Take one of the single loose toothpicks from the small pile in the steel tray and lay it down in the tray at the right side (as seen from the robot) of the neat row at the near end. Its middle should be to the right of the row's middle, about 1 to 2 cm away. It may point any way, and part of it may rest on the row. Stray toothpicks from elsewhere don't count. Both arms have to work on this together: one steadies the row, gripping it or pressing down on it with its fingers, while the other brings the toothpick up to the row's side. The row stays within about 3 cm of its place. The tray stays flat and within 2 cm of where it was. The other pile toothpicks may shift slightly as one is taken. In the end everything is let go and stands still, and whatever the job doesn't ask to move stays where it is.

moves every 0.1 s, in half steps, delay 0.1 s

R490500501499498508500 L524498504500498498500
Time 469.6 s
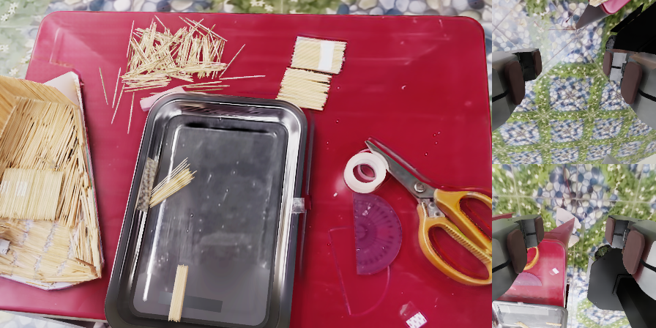C568 R578625245502600502493503400101e532579225 L363602278505599489570488429102e331559253

R484496503499498514500 L549498508500494496500
R472496504496496524500 L579498512498492494500e509478511
R482496505497498518500e525484518 L555500508498496494500e494478506
R480496505498498520500e531486518 L557498510498494494500
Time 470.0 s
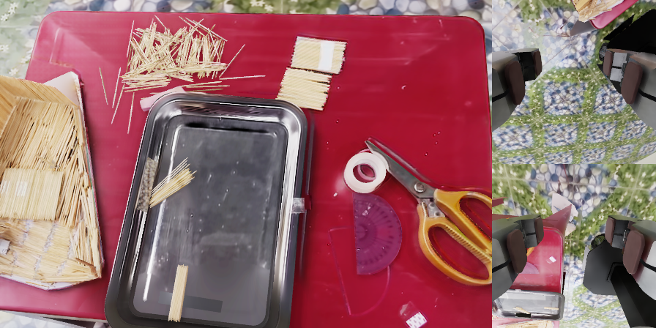C568 R573625245489599499496499400101e536576228 L375602279508599488571486432102e335557255

R467498517498494530500 L593498515497488492500
R464496527501492534500 L611498516497490490500
R481496517502496520500e513474515 L563498507498496494500e525492508
R482496521502494520500 L565500505498494494500e525494506
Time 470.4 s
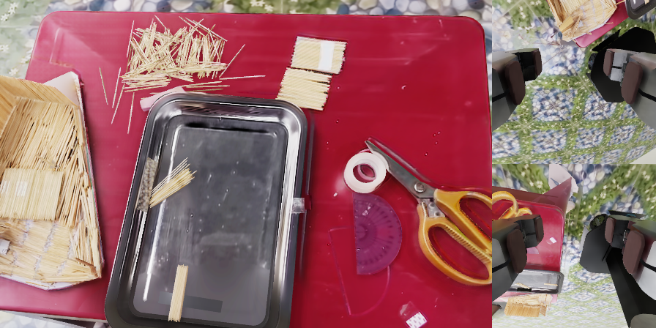C568 R565625248468595496501496400101e542572233 L392601282514598487575481436102e343555257

R463496535502490532500 L595502513495488490500
R459498535503490534500 L609504512495488488500
R457498535503488534500 L609504510495486488500
R459496537503490534500 L611506508495486488500
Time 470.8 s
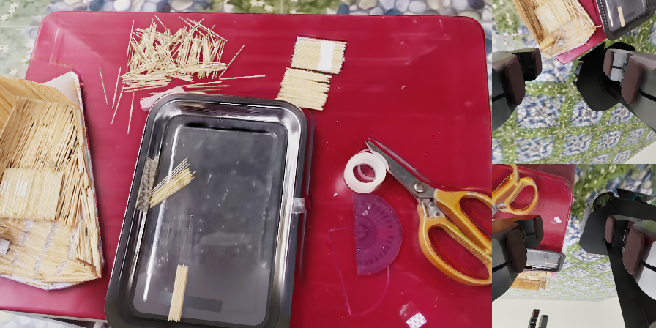C568 R557625253448585493510498401101e547567236 L411602284521597485578474443102e351555259

R459498537505490536500 L611510506495486486500e562522495
R461498539505490536500e549496506 L610514500495484486500e557532490
R459496539505490536500e553494506 L610518496493482484500
R459500537505492536500 L606526492493482483500
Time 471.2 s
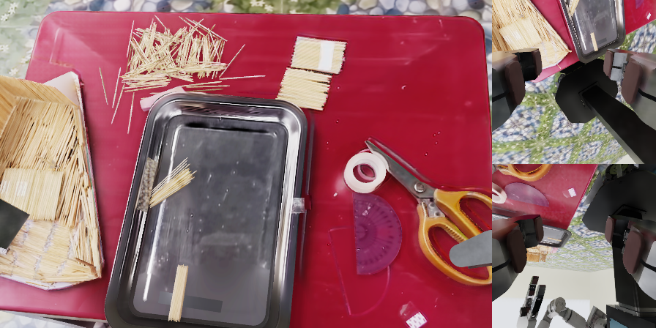C568 R546624261427568489518504402101e556564238 L435603285532593485581465454102e363559257

R453502538505494536500 L605532488493480483500
R464502529504496528500 L599544478493476481500
R474500522504496520500 L590554467490474479500
R491502515501498510500e520486504 L567568453488474477500e473618436
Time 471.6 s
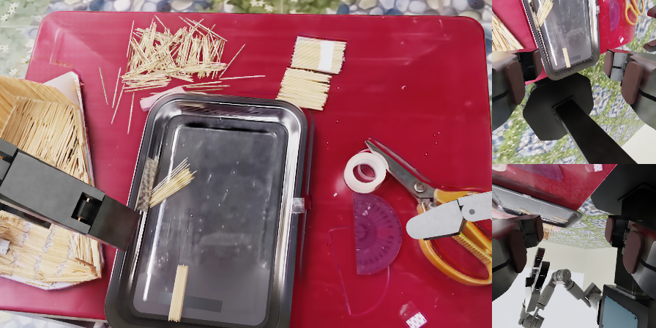C568 R537624268414549487522512403101e565564238 L457611281547587487582451470102e368573251

R502500506e506482506 L548578444488472475500e453632415
R502496506 L518570450491478483500
R502500506 L503554458493486486500
R504500506 L498530478497492492500
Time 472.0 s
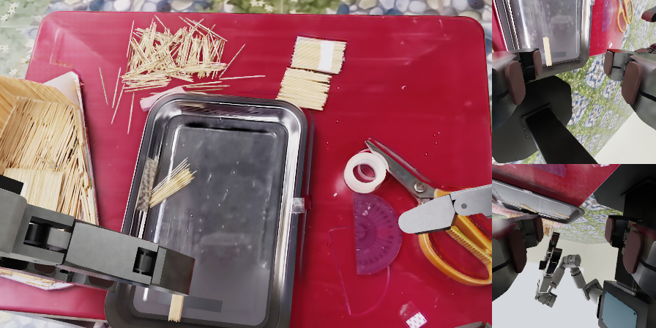C568 R536624269412546486522512403101e568563238 L466624271562578490577437487102e363595237

R504500506 L497512492
hold
hold
hold
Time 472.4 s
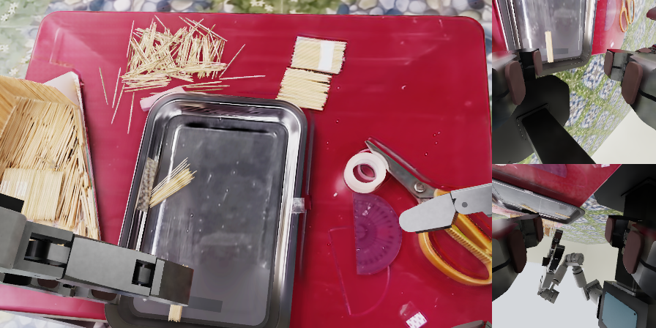C568 R536624269412546486521512403101e568562238 L466627269563577490576436490102e363600232

R498502500e498500500 L500500502500500500500
R488510499498498504500e502502500
R476518498499494508500e510502499
R462522495499492512500e516502497
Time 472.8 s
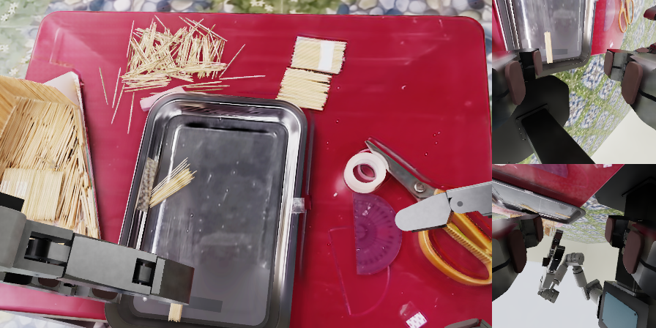C568 R535626269412544485522512403101e569562238 L466627269563577490576436490102e362600232

R450524496499490514500e520504496
R434520499503486518500e526506496
R424516502507482519500e530508494
R418506508513482519500e532508494
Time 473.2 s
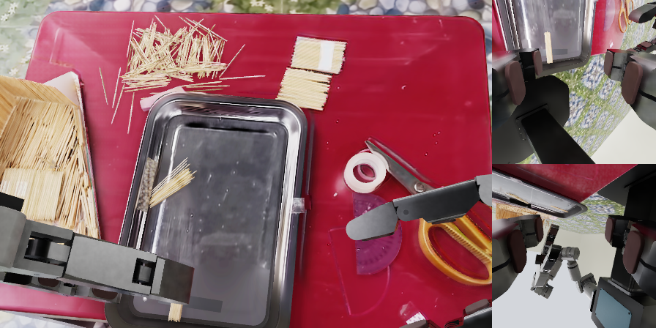C568 R523631269409535478529517406101e573563237 L466627269563577490576436490102e362600232

R415492516521484518500e524508494
R410480527527486518500e521510492
R413468539531488518500e525512492
R422456550537492517500e531510490
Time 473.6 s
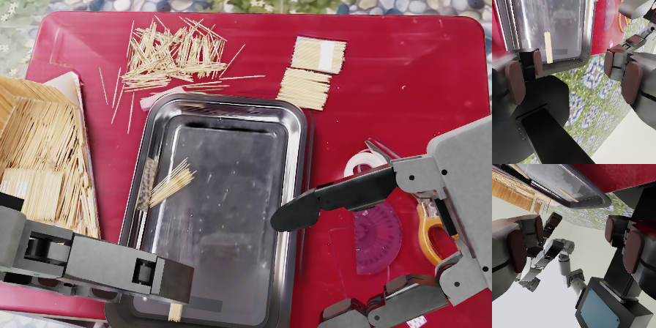C568 R504629274408527473536536414101e580566235 L466627269563577490576436489102e362600232

R430444557539494515500e522508494
R443436563537500511500e521514492
R449418568535504515500e523520488
R468432557531504512500e506510496
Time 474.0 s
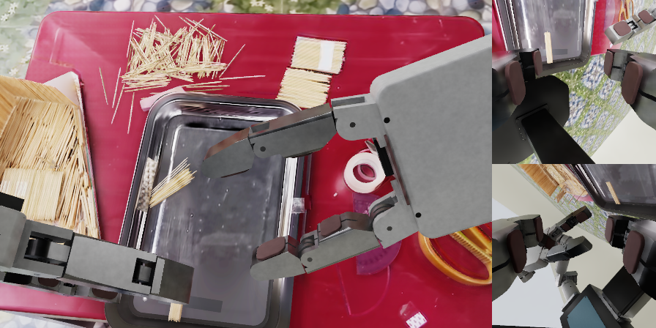C568 R490617286406525478533563429101e586568233 L466627269563577490576436489102e362600232

R477444546523504508500e500506500
R488464527514502505500e500504500
R495484510506500502500e498500500
R498496500
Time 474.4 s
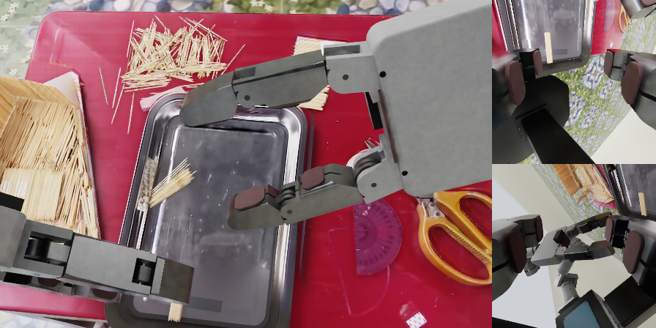C568 R486608294404523484528574438101e588569232 L466627269563577490576436489102e362600232

hold
hold
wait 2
R496504502504506496500
R494510504507510491500
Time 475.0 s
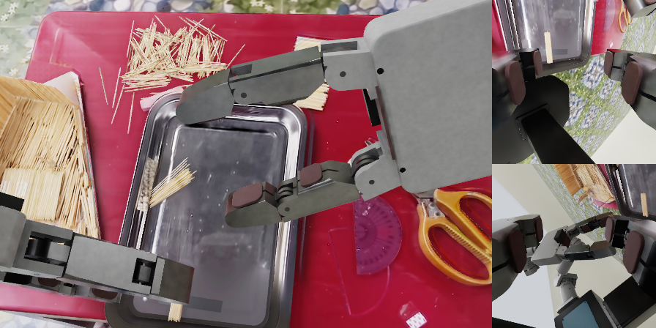C568 R485607295404524485528574439101e589571231 L466627269563577490576436489102e362600232

R494520498513514483500
R490524503516518477500
R490526497520518476500
R490526501518520477500e546536440
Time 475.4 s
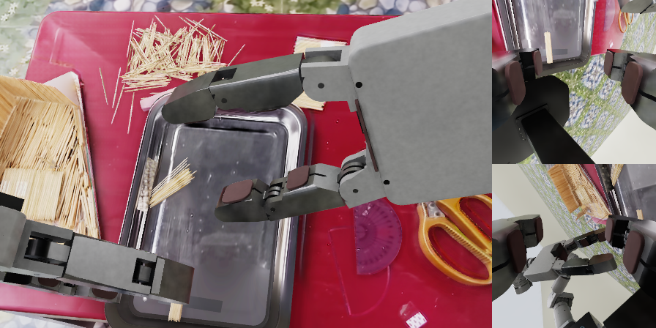C568 R483610296407537500530576443101e602581219 L466627269563577490576436489102e362600232

R488524499518518479500e534528449
R484520499518518479500
R486522499518520477500
R484524497518518477500
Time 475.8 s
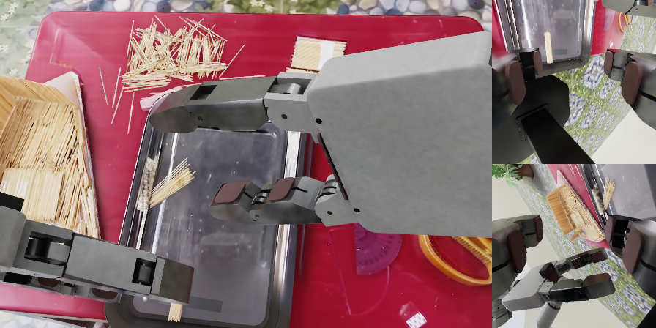C568 R480616298417551520535578448101e610586209 L466627269563577490576436489102e362600232

R482524497518518477500
R482522499518518477500
R482522499518518477500
R482522499518518477500e440544503
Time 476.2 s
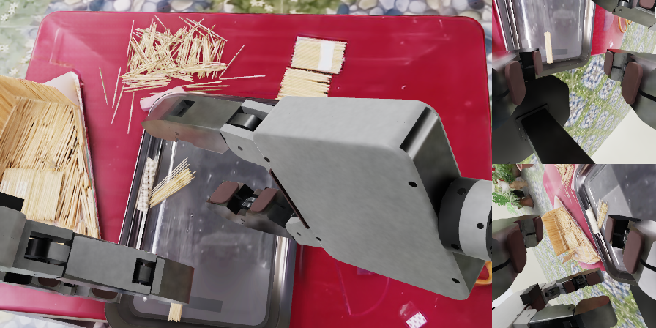C568 R478621300432561540541578452101e609588206 L466627269563577490576436489102e362600232

R482516497515512483500e438544501
R477512494509508489500
R488506497506504494500
R492502495e477518494
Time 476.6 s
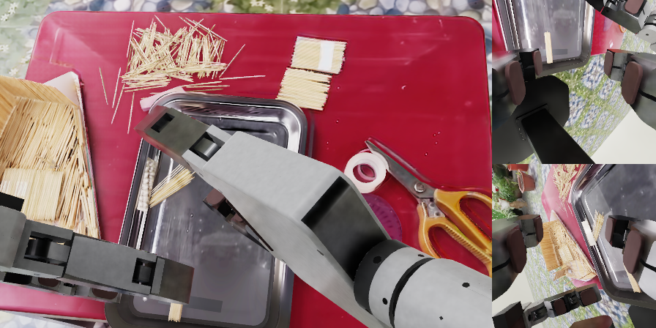C568 R475625300444564552546577456101e599596207 L466627269563577490576436489102e362600232

hold
hold
hold
hold
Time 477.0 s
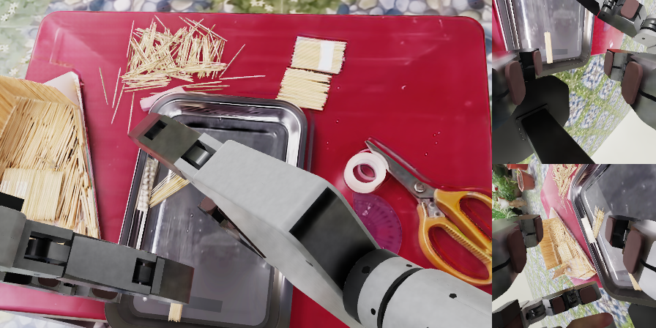C568 R474625299444564552547577456101e596598206 L466627269563577490576436489102e363600232

R494508506500502500500 L504510498
R489518513500504500500 L510518495
R483530517500506500500 L515530491
R476540522498506500500 L521538488
R479536520498504500500e457528487 L517532489
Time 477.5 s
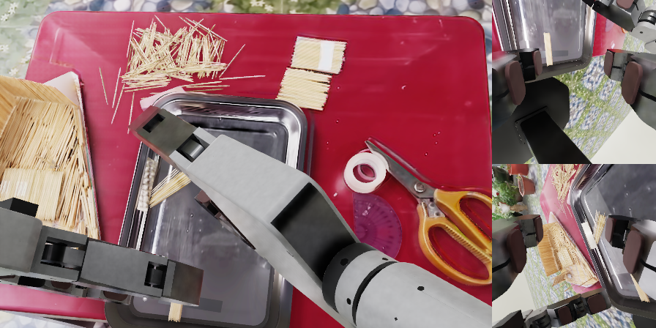C568 R472629303446564554545577454101e593600205 L468631269564577491576436489102e363602230

R485526513500504500500e461528483 L511524491e489506493
R488512503 L506512496e488502501
R496504498 L500504498
hold
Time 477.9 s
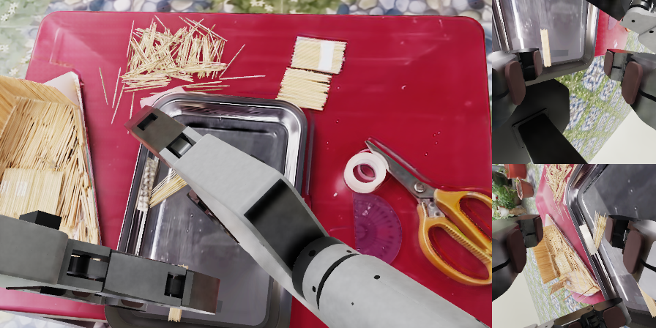C568 R470634306447564555544576453101e587604203 L471635268564576491576435489102e362604228

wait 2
R492500507 L508502497
R485500513 L518502495
R474500522 L528506494
R466502529 L537508491
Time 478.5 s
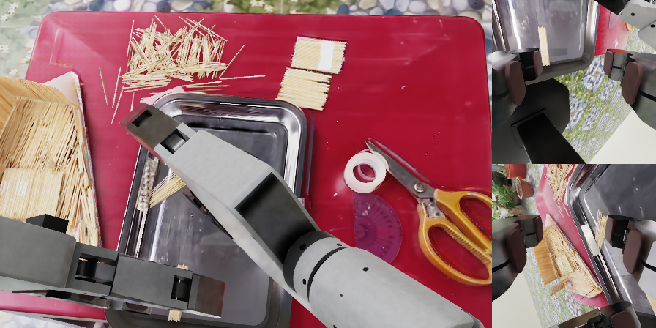C568 R468634308447565555544576453101e584603205 L473636267563577491576436489102e363604228

R464504531e457500515 L531512492
R466506531e455502511 L522512494e490498505
R470506522 L510512497e480498505
R479508516 L498514500
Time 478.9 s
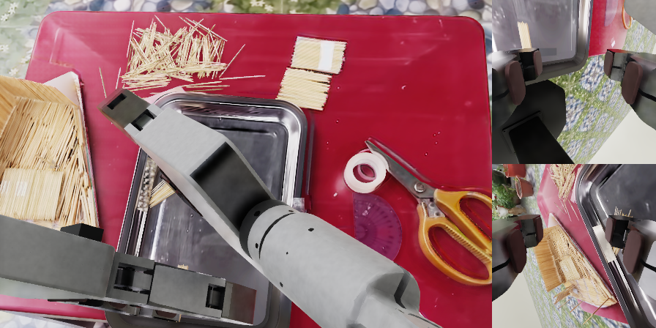C568 R460636313447565555544576452101e577603208 L480638265564576491576435489102e365604228

R491510509 L498512500
R498510502 L500510500
R500508500 L500508498
R500506500 L500508498
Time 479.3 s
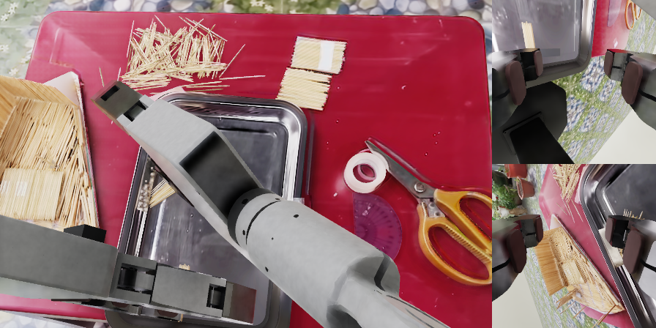C568 R458637316447564555543577453101e575603209 L480639266564576491575435489102e363604228

L500504500e486498505
Le488496507
L496502500
hold
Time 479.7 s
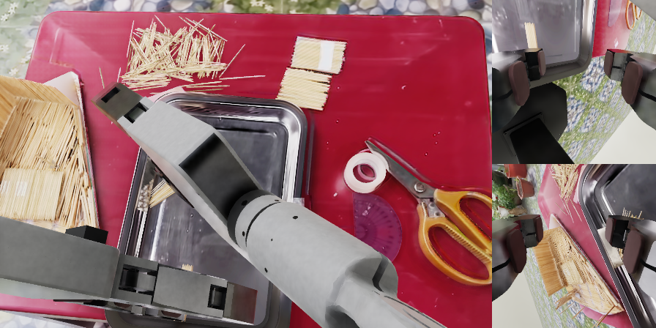C568 R458637316447564555543577453101e575603209 L480640266564576491575435489102e362604228

hold
hold
hold
L500502500
L500506500
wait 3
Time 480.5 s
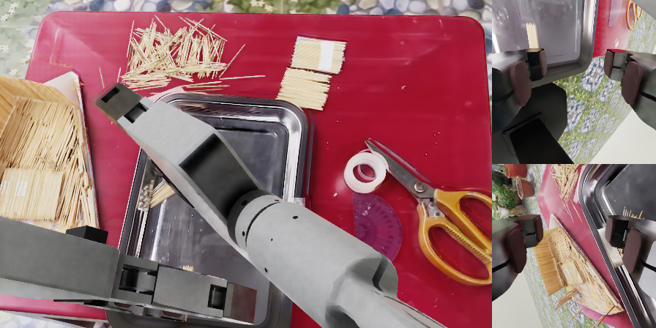C568 R458637316447564555543577453101e575603209 L480640266564576491575435489100e362604228

hold
hold
L500504500
hold
L498502500
L494504502
hold
hold
L498504500
L498506500
hold
L494506502
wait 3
L500502500
L500504500
L498504500
hold
hold
L494506502
hold
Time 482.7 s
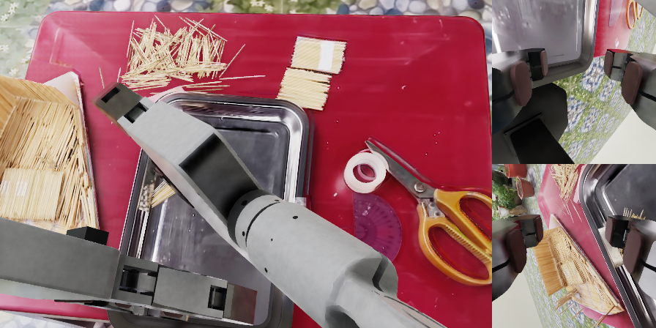C568 R458637316447564555543577453101e575603209 L480641266564576491575435489099e362604228

L492504503
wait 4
L500498500
hold
L498496500
L498496500
hold
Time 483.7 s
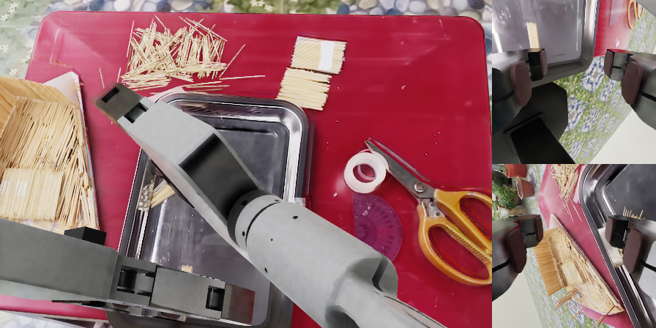C568 R458637316447564555543577453101e575603209 L479640265564576491575435489100e362604228

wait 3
R502502500
R504504500
R502506500
R500506500
R500504500
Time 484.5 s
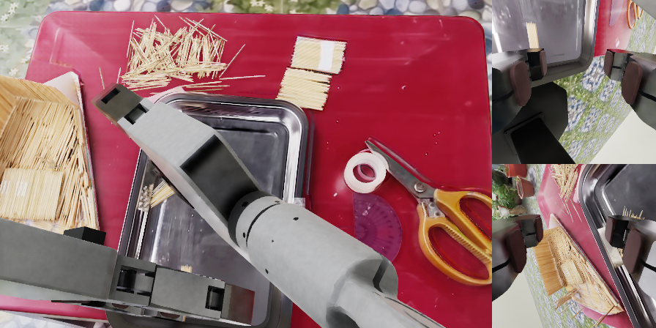C568 R458638316447564555543577453101e575603208 L479640265564576491575435489101e362604228

R502504500
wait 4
R500498500
R500494500
R500490500
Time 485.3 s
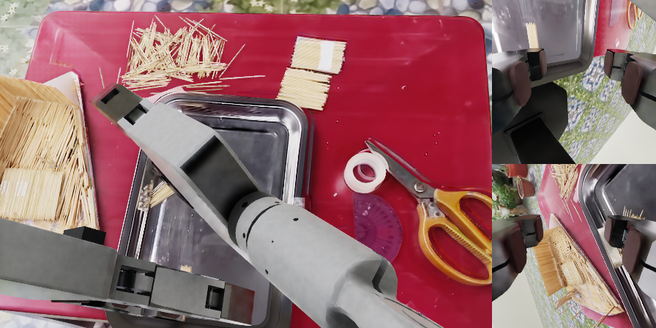C568 R458638316447564555543577453101e575603208 L479640265564576491575435489101e362604228

R500490500
R502492500
R504492500
R502500500
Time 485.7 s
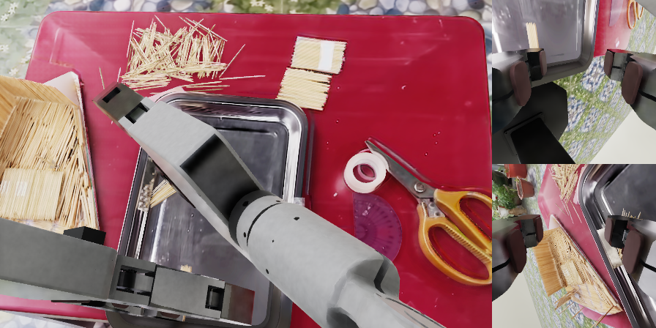C568 R459637315447564556544576453101e575603209 L479640265564576491575435489101e362604228

R500506500
R500508500
R500508500
R500508500e491508491
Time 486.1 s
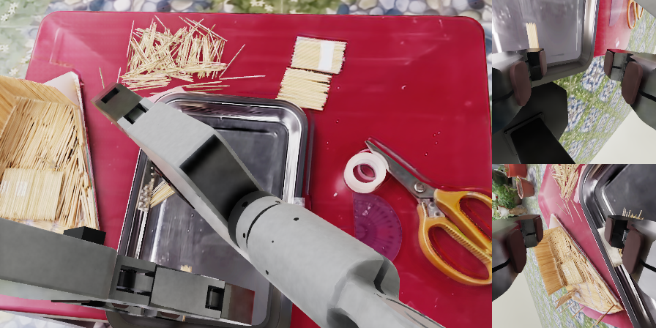C568 R458637315447564555544577453101e575603208 L479640265564576491575435489101e362604228

R502506500e491510491
hold
hold
hold
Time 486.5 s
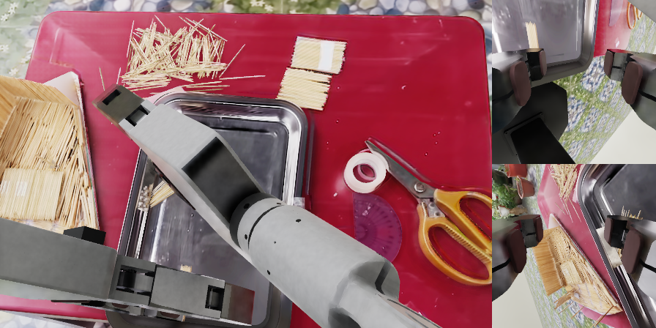C568 R458638315447564555543577453101e574604207 L479640265564576491575435489101e362604228

hold
R502502502
R504502504
R506500506
R509500507
R509500507
R509500507
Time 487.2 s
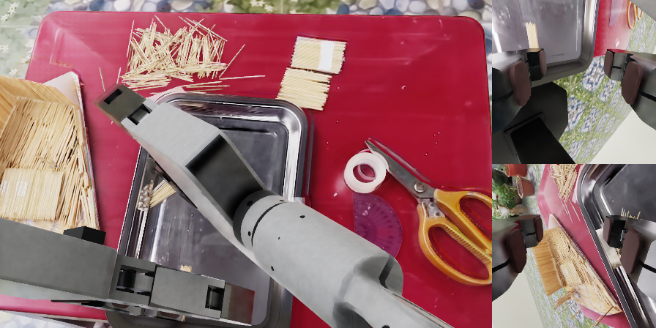C568 R459638316446564555543577453101e575604207 L479640265564576491575435489101e362604228

R504500504
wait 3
R500496502
R500492502
R500488500
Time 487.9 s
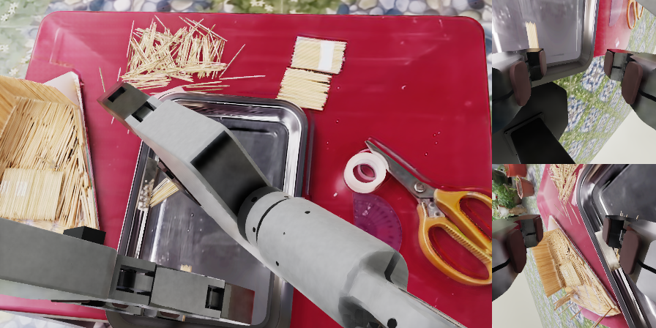C568 R460638316447564555544577453101e575604207 L479640265564576491575435489101e362604228

R500486500
R496490494
R491494487
R491498487
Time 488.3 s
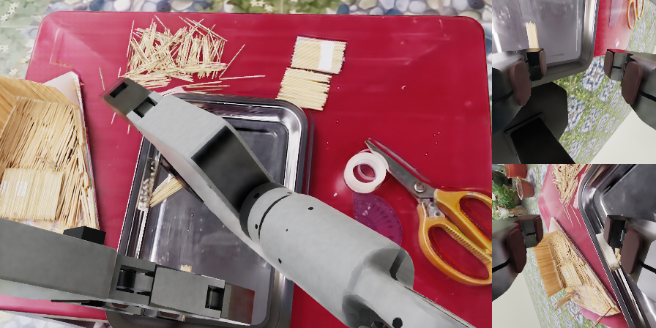C568 R460636316447564556544576453101e575603208 L479640265564576491575435489101e362604228

R493500490
R498504496
R500506500
Re491506493
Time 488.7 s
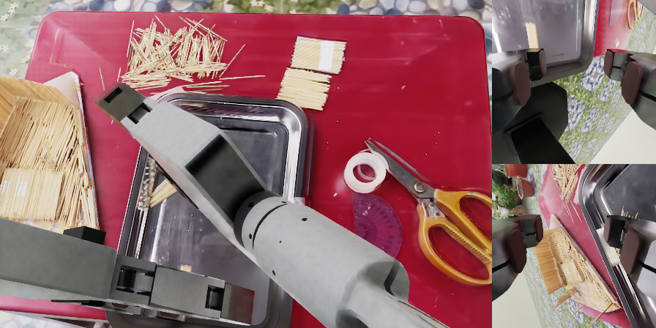C568 R459636315447564555544577453101e574604207 L479640265564576491575435489101e362604228

Re492506495
R496498498
R498500498
hold
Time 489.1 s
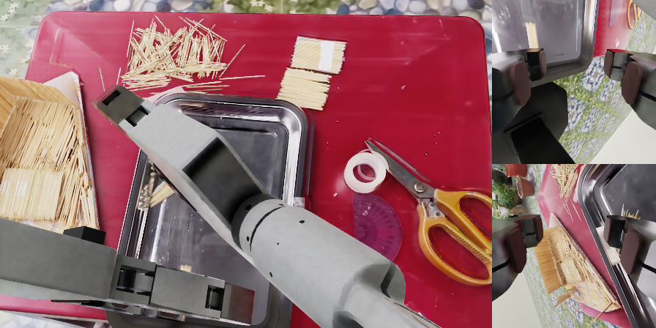C568 R459637314447564555544577453101e573604207 L479640265564576491575435489101e362604228

hold
R502498498
hold
R500504498
R500508500
R500506500
R500506498
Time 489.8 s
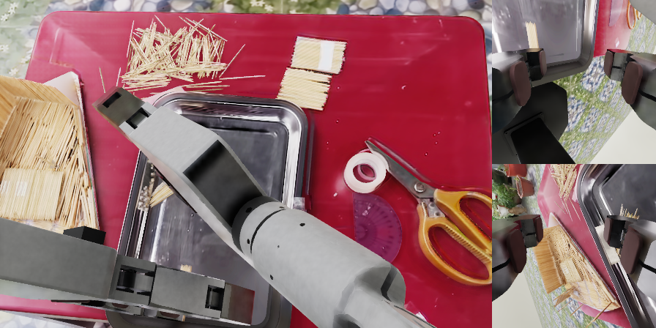C568 R459637314447564555544577453101e574605206 L479640265564576491575435489101e362604228

R502504502
R504502504
R506500506
R509500507e496504496
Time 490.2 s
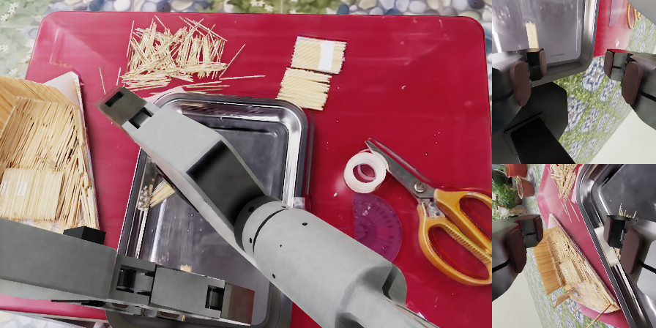C568 R459638315447564555544577453101e574605206 L479640265564576491575435489101e362604228

R509500507e496504496
R506500506
hold
hold
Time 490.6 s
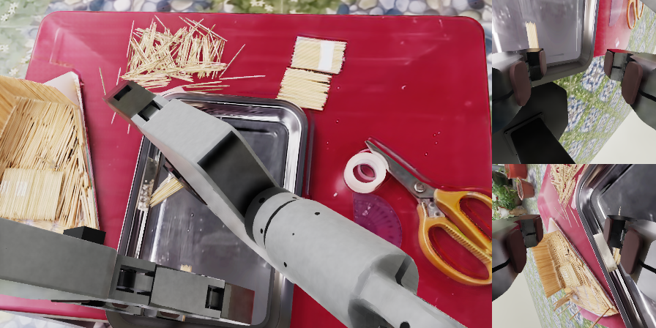C568 R461638316447564556544577453101e574605206 L479640265564576491575435489101e362604228

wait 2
R500500502
R500500504
R500500506
R503500508
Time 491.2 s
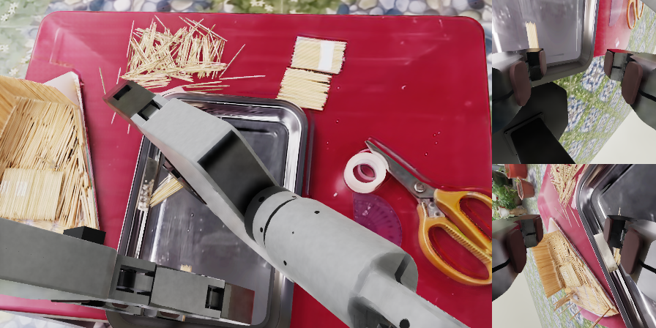C568 R461638317447564556544577453101e574605206 L479640265564576491575435489101e362604228

R505502508
R507500508
R504500506
R504500506
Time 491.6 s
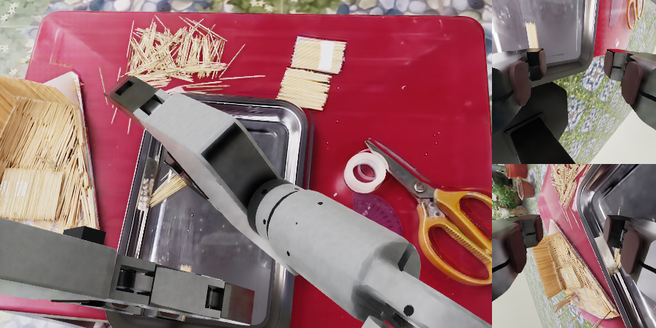C568 R462638318447564556544577453101e574605206 L479640265564576491575435489101e362604228

hold
hold
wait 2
R504500504
R509502507
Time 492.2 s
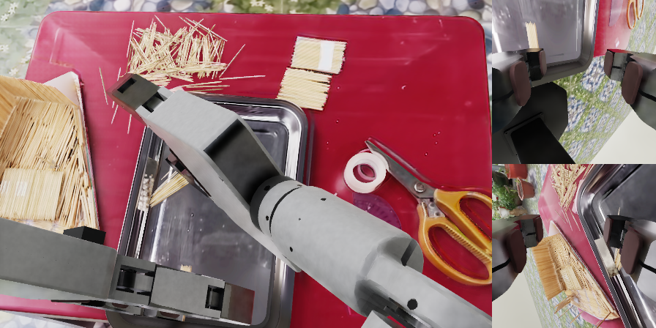C568 R462638319447564556544577453101e575604207 L479640265564576491575435489101e362604228

R513502511
R517500515
R519500517
R519500517
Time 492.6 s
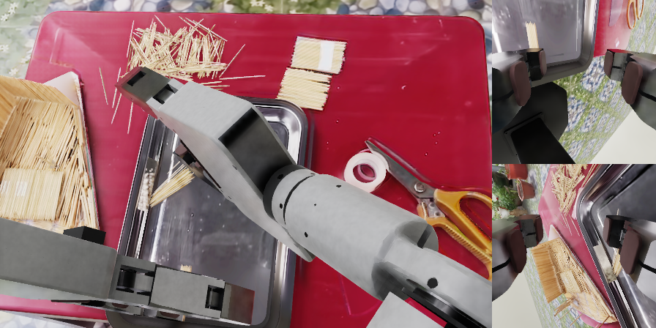C568 R465638321447564555544577453101e576604207 L479640265564576491575435489101e362604228

R519500517
R519500517
R517500515
R519502515
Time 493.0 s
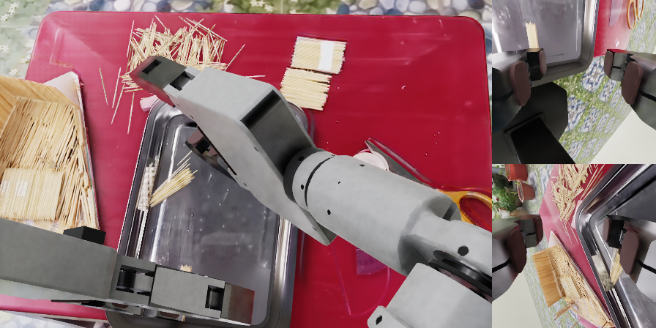C568 R469638325447564555544577453101e578602208 L479640265564576491575435489101e362604228

R515500513
R511500509
R506494506
R502486502
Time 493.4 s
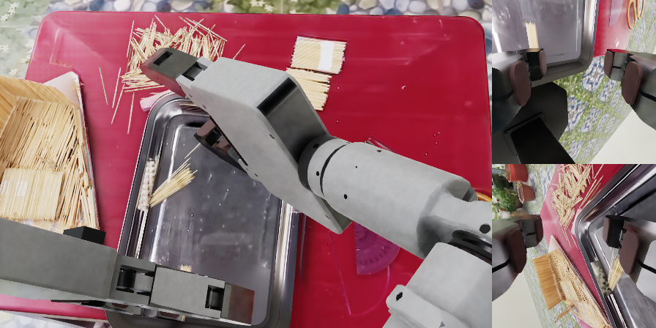C568 R472638327447564555544577453101e580601209 L479640265564576491575435489101e362604228

R500484500
R500484500
R500488500500490500500
R500492498500478500500
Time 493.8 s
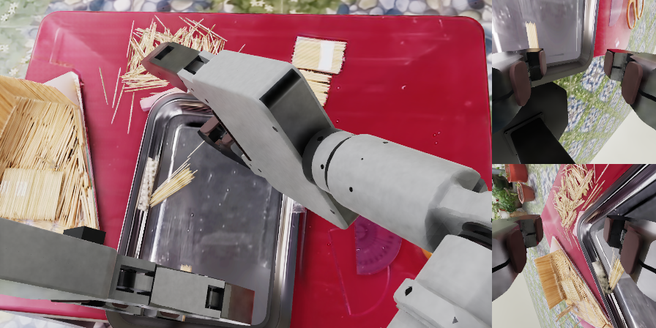C568 R472636327446565554545576454101e581599211 L479640265564576491575435489101e362604228

R512492497500464500500
R516490493500452500500
R527492486500452500500
R533490481500452502500
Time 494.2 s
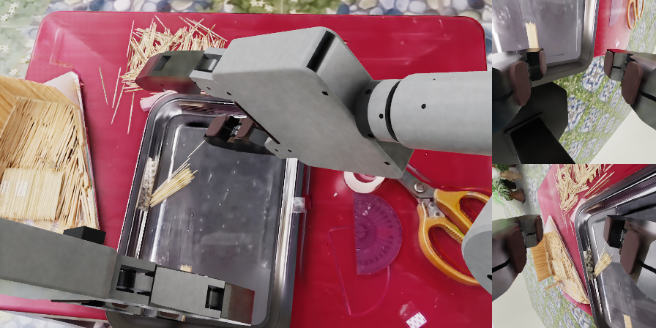C568 R473635323432565535558576471101e588589218 L479640265564576491575435489101e362604228

R527494484500462502500
R521494488500474500500
R510496495500488500500e481486517
R502496502e486502503
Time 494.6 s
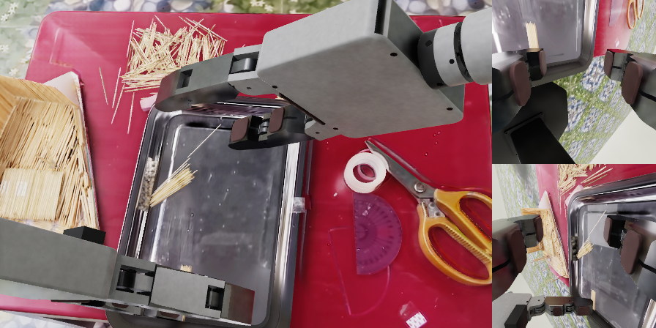C568 R479634320425564516563576487101e589580226 L479640265564576491575435489101e362604228

R496498498
hold
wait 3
R490500505
R479500508
